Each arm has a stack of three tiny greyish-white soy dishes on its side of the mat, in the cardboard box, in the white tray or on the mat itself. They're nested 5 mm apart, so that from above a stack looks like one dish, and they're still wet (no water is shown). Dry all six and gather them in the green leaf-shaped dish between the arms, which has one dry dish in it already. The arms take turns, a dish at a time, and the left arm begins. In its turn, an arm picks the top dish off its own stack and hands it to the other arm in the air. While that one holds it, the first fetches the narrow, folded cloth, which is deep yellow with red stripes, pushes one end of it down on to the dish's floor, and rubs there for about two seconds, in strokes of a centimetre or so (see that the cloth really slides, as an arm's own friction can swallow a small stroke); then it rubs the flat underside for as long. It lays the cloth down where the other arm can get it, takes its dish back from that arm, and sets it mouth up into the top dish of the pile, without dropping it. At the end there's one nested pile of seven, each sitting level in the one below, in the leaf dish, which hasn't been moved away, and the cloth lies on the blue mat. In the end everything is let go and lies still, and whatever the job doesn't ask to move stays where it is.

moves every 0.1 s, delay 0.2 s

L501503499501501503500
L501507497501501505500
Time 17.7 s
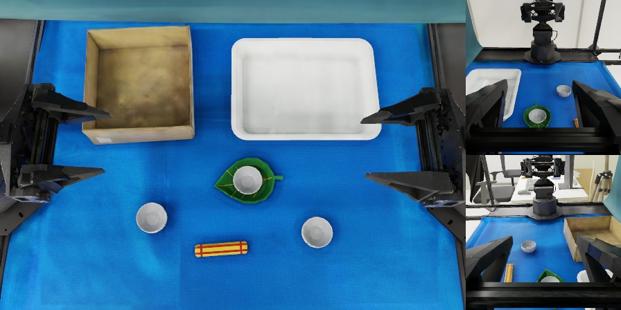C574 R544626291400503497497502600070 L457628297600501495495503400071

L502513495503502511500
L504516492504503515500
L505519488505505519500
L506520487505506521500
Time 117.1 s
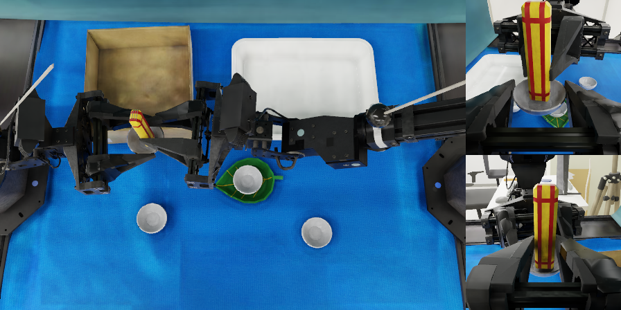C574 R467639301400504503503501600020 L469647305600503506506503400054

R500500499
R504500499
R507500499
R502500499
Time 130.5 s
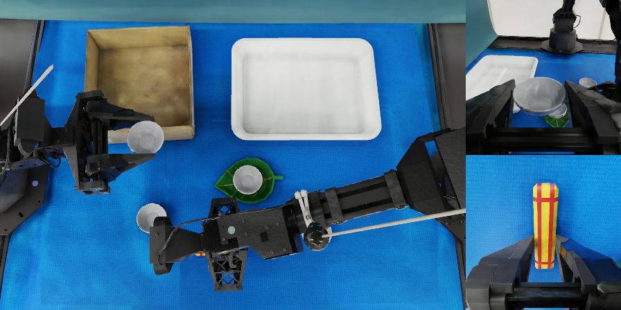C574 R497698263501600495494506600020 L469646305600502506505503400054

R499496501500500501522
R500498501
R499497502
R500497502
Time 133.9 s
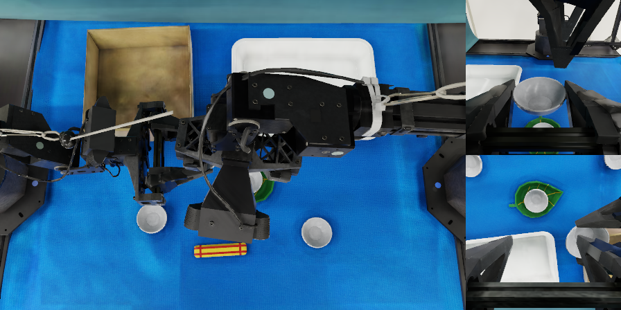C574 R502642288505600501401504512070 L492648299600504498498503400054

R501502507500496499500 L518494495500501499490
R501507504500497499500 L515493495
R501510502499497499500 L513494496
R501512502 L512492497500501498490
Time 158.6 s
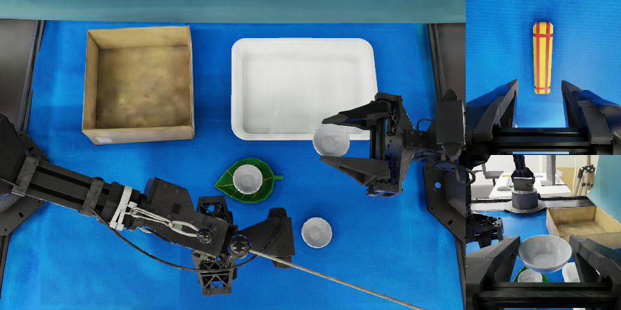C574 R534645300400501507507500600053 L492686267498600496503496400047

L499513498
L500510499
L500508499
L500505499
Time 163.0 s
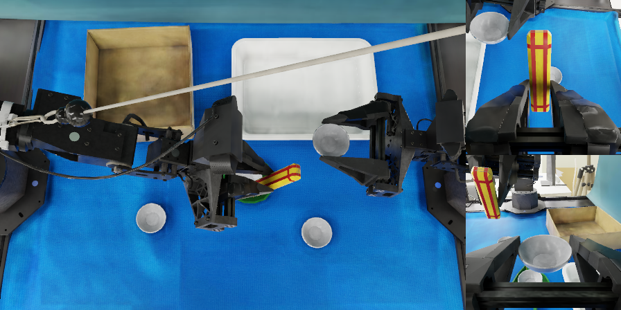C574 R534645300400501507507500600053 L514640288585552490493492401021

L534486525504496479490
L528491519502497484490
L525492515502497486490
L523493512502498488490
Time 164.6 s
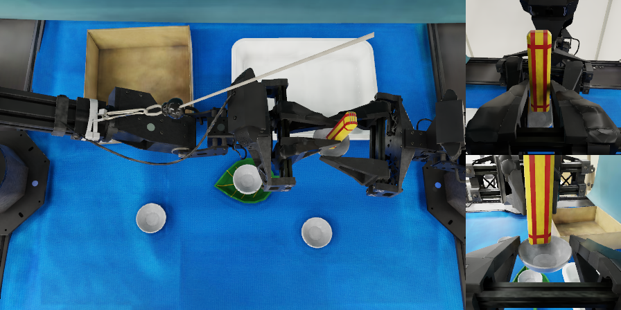C574 R534645300400501507507500600053 L536635302600508499499504400021

L503493504
L503493503
L502495503
L501498503
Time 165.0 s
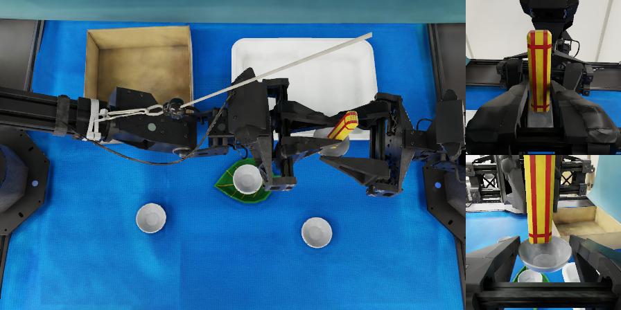C574 R534645300400501507507500600053 L536634302600507499499504400021

hold
hold
hold
hold
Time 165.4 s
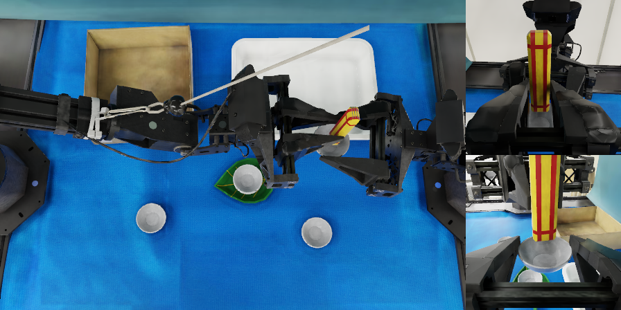C574 R534645300400501507507500600053 L537634303600506500500504400021

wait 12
L500504500
L500508499
L500512500
L499514500
L498517500
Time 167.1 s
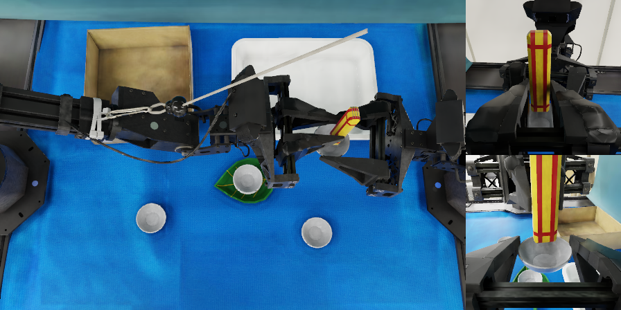C574 R534645300400501507507500600053 L537634303600505500500504400021

L498516499
L498514500
L498515499
L498514500
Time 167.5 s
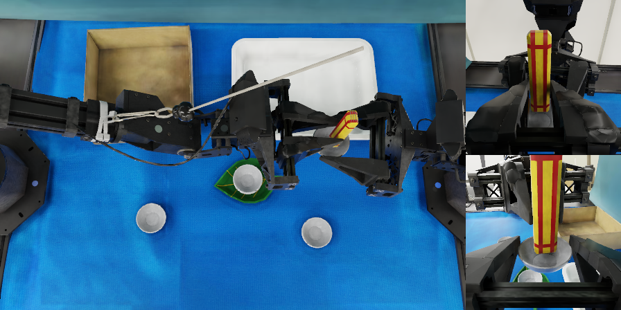C574 R534645300400501507507500600053 L537637303600505500500504400021

L497514500
L497511500
L497509500
L498507500
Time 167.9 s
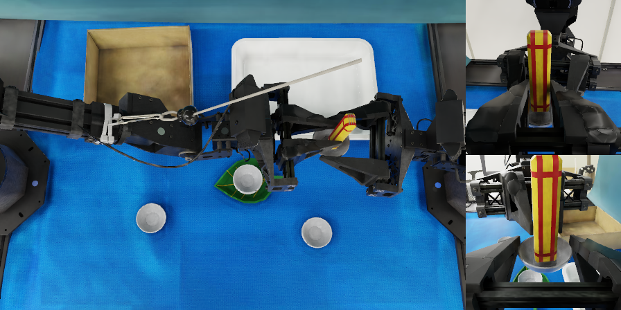C574 R534645300400501507507500600053 L537640304600505500500504400021

L498507499
L498506500
L498506500
L498505500
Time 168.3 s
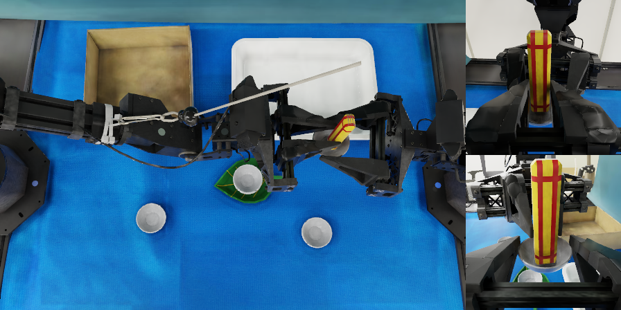C574 R534645300400501507507500600053 L537640304600505500500504400021

L498505500
L499503500
L499503500
L499504500
L499503500
L499503500
L499502500
L495501500
L491499500
L496500500
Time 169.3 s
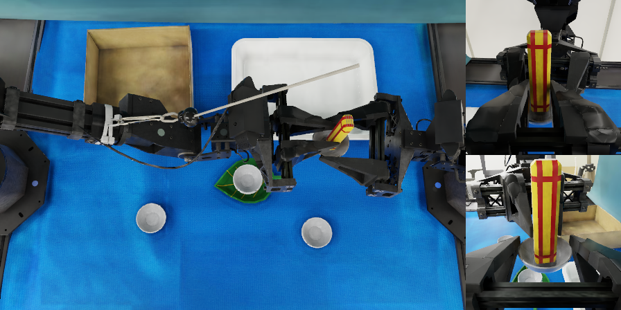C574 R534645300400501507507500600053 L537641304600505500500504400021

L503499500
L508500500
L511500501
L505500500
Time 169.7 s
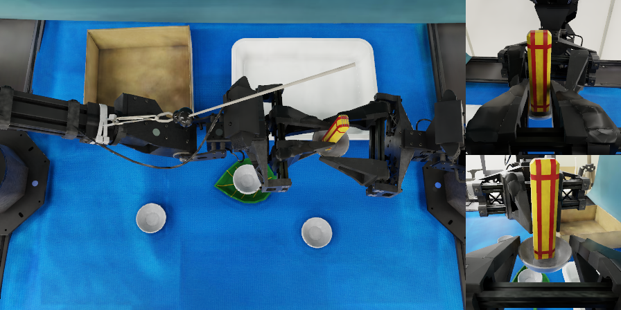C574 R534645300400501507507500600053 L536641303600505500500504400021

L499501499
L494500500
L491500500
L497500500
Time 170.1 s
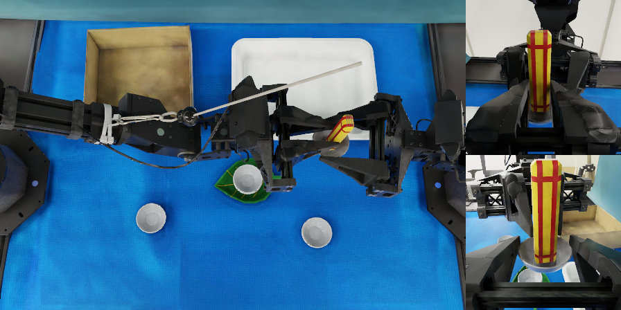C574 R534645300400501507507500600053 L537641303600505500500504400021

L503500500
L508500499
L511501500
L506501500
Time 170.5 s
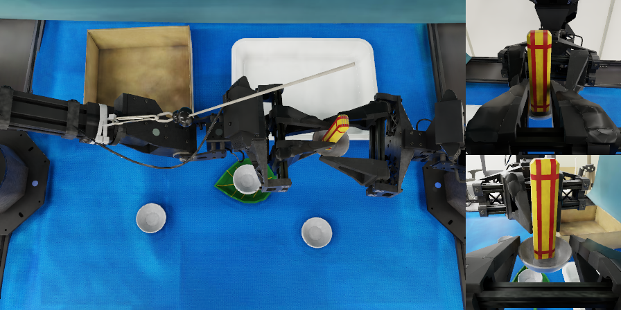C574 R534645300400501507507500600053 L536641303600505500500504400021

L499501500
L494501500
L491501499
L497501500
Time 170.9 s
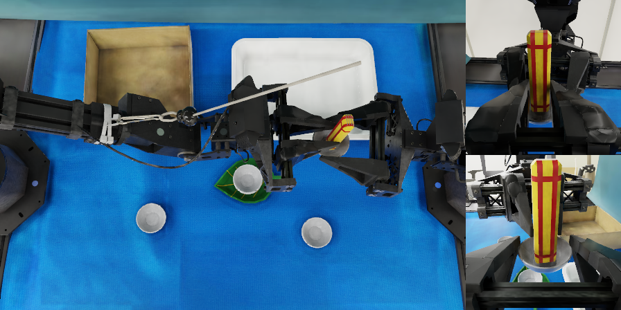C574 R534645300400501507507500600053 L537640304600505500500504400021

L503501499
L508501500
L511501500
L506502500
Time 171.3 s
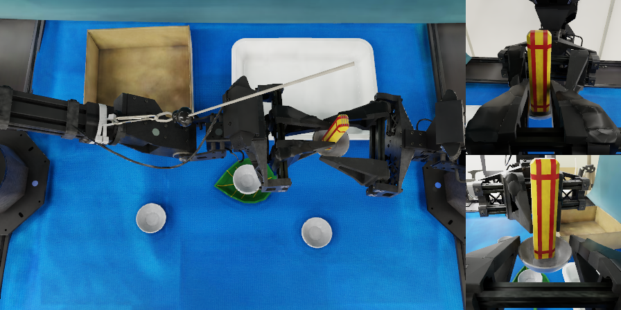C574 R534645300400501507507500600053 L536640303600505500500504400021

L499502500
L494501500
L491501500
L493486500
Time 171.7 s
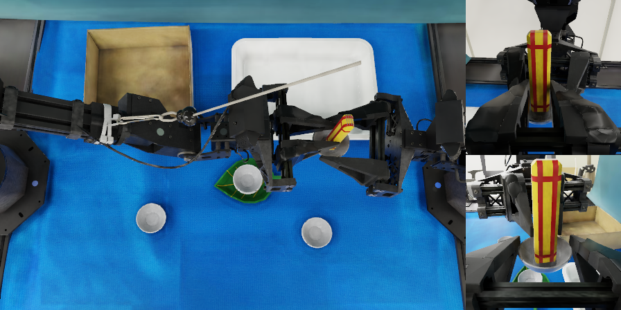C574 R534645300400501507507500600053 L537640304600505500500504400021

L495473500
R500501500518501498490 L494462501
R501503500535501495490 L491453500
R500504499550500492490 L491455500500500496490
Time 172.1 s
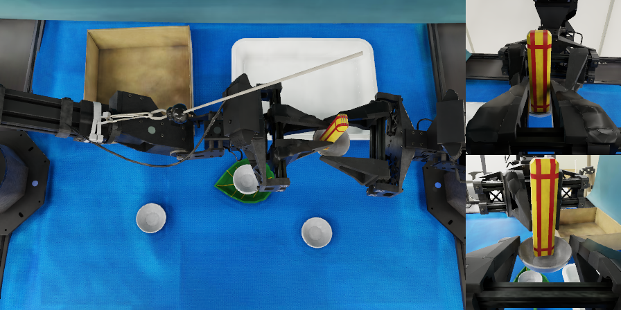C574 R534644300400500507507500600053 L534640303600508500500504400021

R500504497557499491490 L492461500500500496490
R500504497560500490490 L494471501500500496490
R500505498560500490490 L496477501500500496490
R500505497560500491490 L498483501500500497490
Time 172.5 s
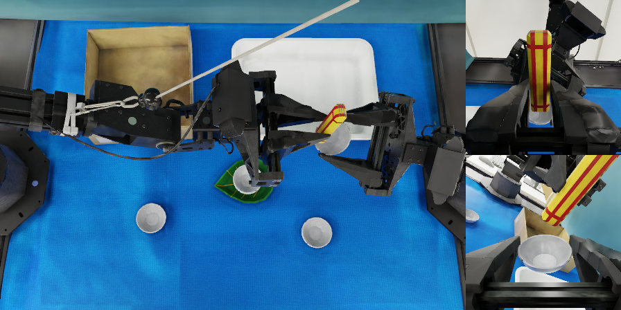C574 R534644300400502510506436577053 L531630303600509500500504400021

R499505498561500491490 L499485501
R500505498560500491490 L499485501500500497490
R500506498560500490490 L499485500500500497490
R500506498560500490490 L500486500500500497490
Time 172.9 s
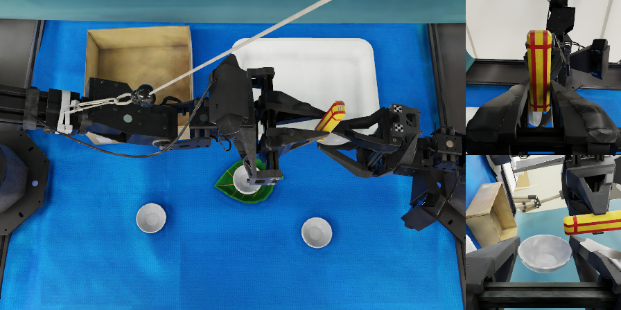C574 R534644299401502513499400506053 L531629303600509500500504400021

R500505497560500490490 L502488500
R500506497560500490490 L506493499
R500507497560500490490 L509497500
R500506498559500490490 L512502500
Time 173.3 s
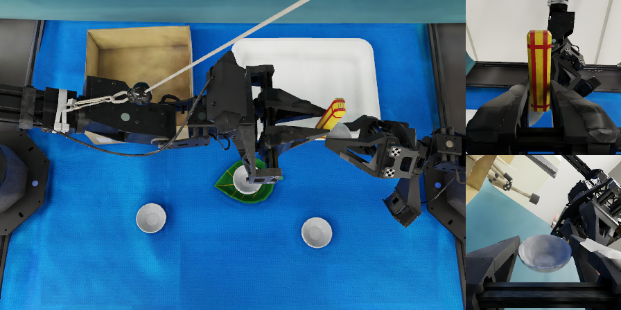C574 R534645300401500517488427433053 L530627303600508500500504400021

R500507498557500490490 L515510500
R500507498535500493490 L512509500
R501507498514499496490 L509509499
R501507498503499497490 L508508499
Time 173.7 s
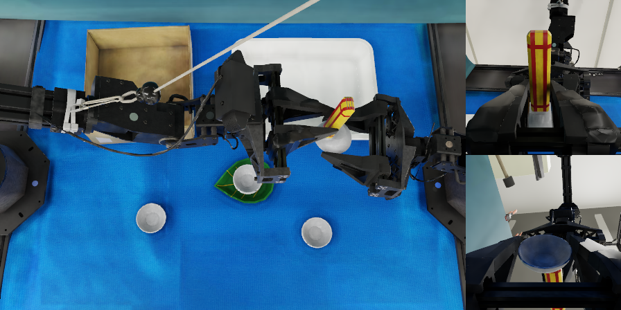C574 R534645300402497518483491402053 L533627304600507500500504400021

R501507498501500497490 L508511499
R501507499 L507510499
R501507499 L506509499
R500506499 L504510500
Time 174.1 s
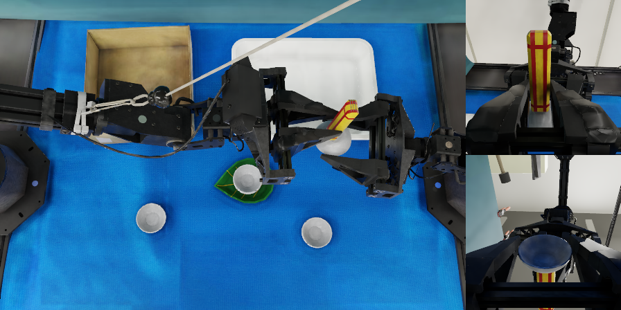C574 R534645300402497517483498401053 L535629304600507500500503400021

R501505499 L504511499
R501503499 L503509499
R501502499 L502508499
L502507499
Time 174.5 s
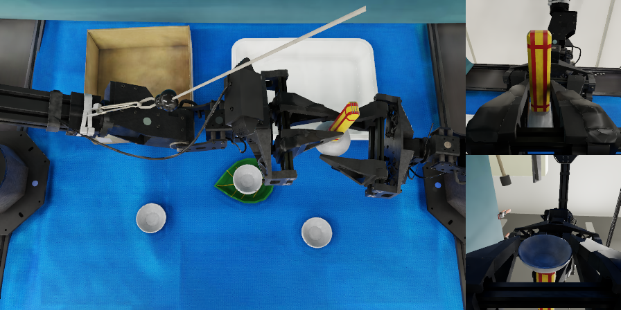C574 R534646300401498517483498401053 L536631304600506500500503400021

L502507499
L502506499
L501506499
L501505498
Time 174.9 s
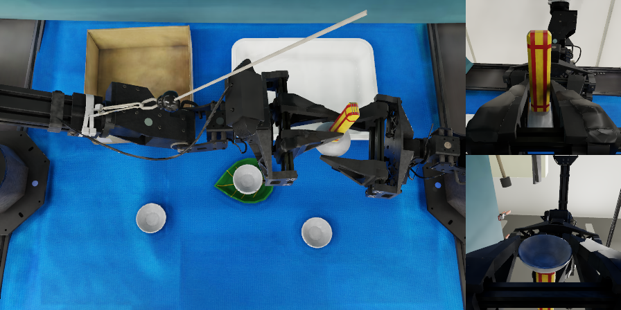C574 R534647300401499517483498402053 L536631304600506500500503400021

L501504498
L501504498
R499498499 L501503499
R499497499 L500502500
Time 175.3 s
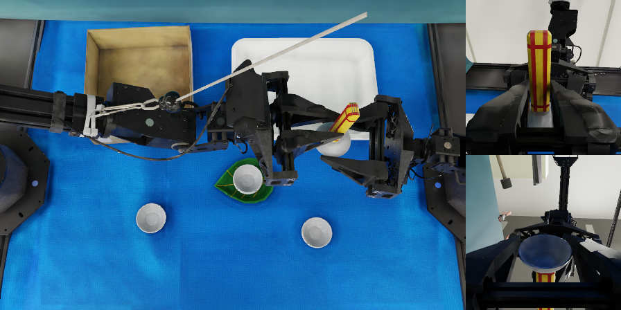C574 R535648300402499517483498402053 L536632304600506500500503400021

R499498500 L500502500
R499498500
hold
R499498500
hold
R499498500 L500500500
L503500500
L507501500
L502501500
L496501500
L491501500
L488500499
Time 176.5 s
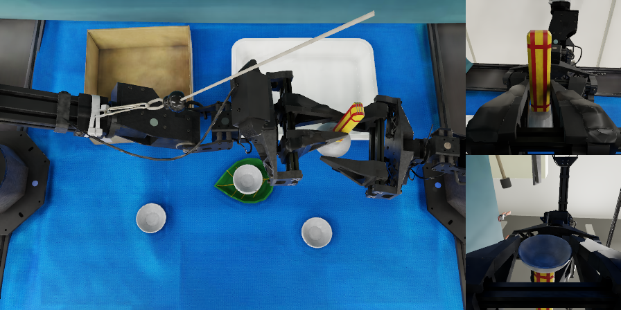C574 R535648300401499517483498401053 L537632304600506500500503400021

L494500500
L501501500
L505500500
L508500500
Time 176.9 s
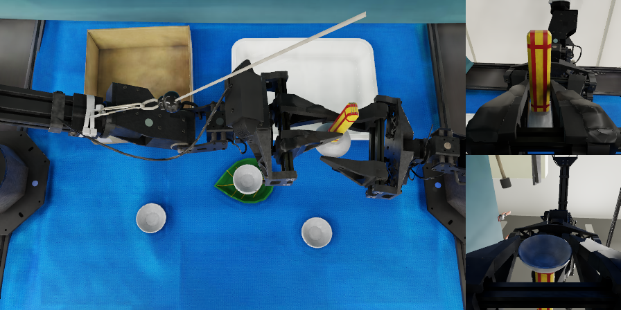C574 R535648300401499517483498401053 L536632304600506500500503400021

L503501500
L496501500
L491501500
L488501499
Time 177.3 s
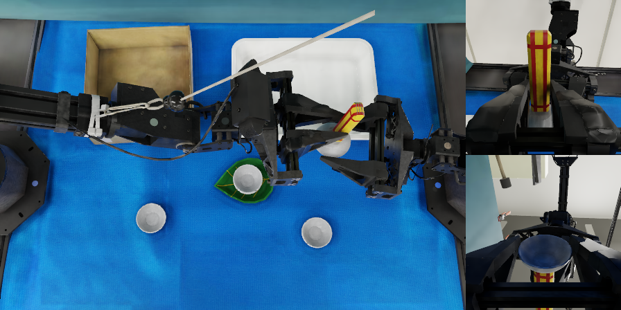C574 R535648300401499517483499401053 L537632304600506500500503400021

L494501500
L501501500
L505501500
L508502500
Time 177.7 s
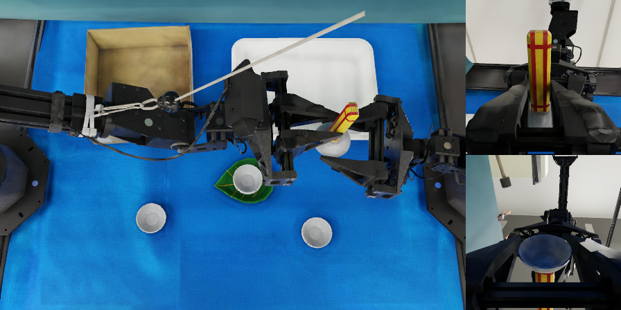C574 R534647300401499517483498401053 L536631304600506500500503400021

L502502500
L496502500
L491503500
L488501499
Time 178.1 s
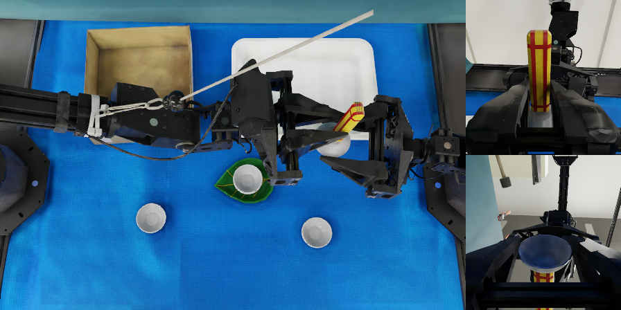C574 R534647300401499517483498401053 L537631304600506500500503400021

L485494497499500506490
L482486496499500510490
L474488485497502515490
L468490476496504516490
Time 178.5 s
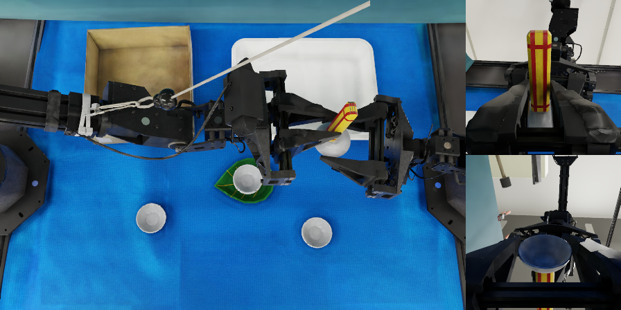C574 R534647300401499517483498401053 L535631304600508501500503400021

R501504499 L472491476496504512490
R501505499484500500490 L473497479496504512490
R501504500469500503490 L472507480495503514490
R501504499471499502490 L477506484496502511490
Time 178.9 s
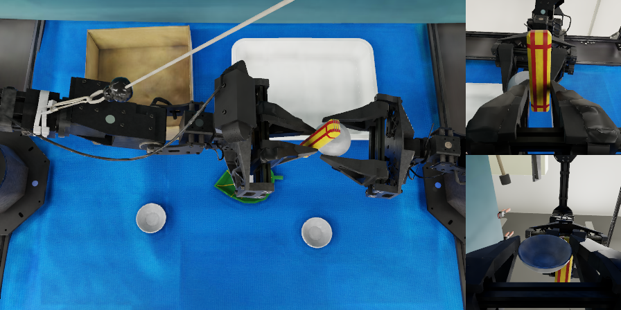C574 R534646300402498517483495402053 L526631297595530496496499400021

R501504499465499503490 L477508482496502511490
R501504500456500504490 L475514481496502513490
R501503501462500503490 L478510483497502511490
R501504500460500504490 L477512482498502512490
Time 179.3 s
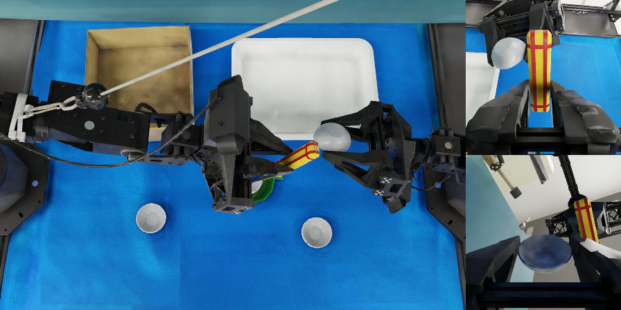C574 R534646299401500517485454413053 L518638292588546492495493400021

R501504500454500505490 L474516482497502514490
R500503500461500504490 L478512485498502511490
R500504500460500503490 L478513484498501512490
R501504500454500504490 L475517482498501514490
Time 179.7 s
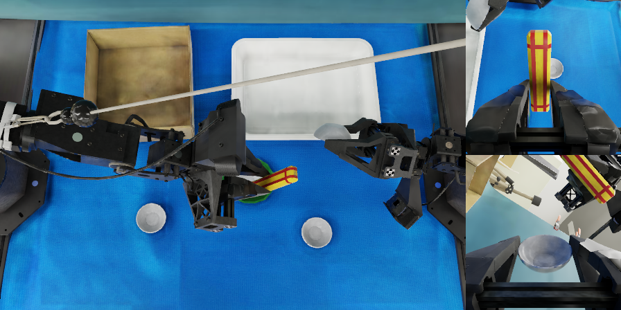C574 R534645299401502516490415448053 L510645286578561489494490401021

R501504499460499504490 L478513484498501512490
R500502499459499504490 L477514483498501512490
R500503500453500505490 L476516483498501514490
R500504501460500503490 L479514484499501512490
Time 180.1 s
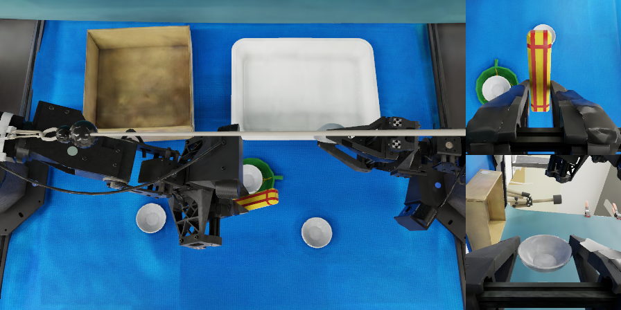C574 R534645299401503513496400498053 L503652280566574486494487401021

R500503501458500504490 L479518484499501513490
R500503501452500505490 L479524483500500515490
R501502502461501504490 L484521486500500513490
R501502503460501504490 L491525489502500513490
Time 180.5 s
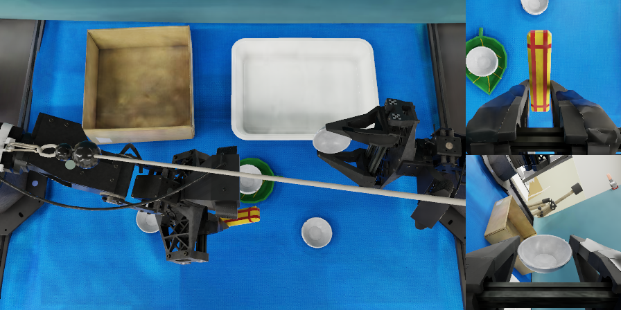C574 R534645298400504509502414551053 L496659275552584485495485401021

R501502502454501504490 L498529491502499514490
R501503502461501503490 L501526494502499511490
R500503503461501504490 L501526493502500511490
R500503502457500504490 L502530492503499513490
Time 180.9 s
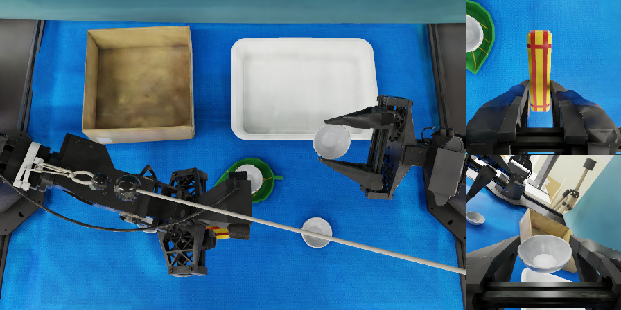C574 R534644299400502507505452588053 L492670272535593487497487401021

R500503503463500503490 L502525493502499511490
R500503503481501501490 L502523493503500511490
R500503502494501500490 L502521494503500510490
R500502501 L502520494502499509490
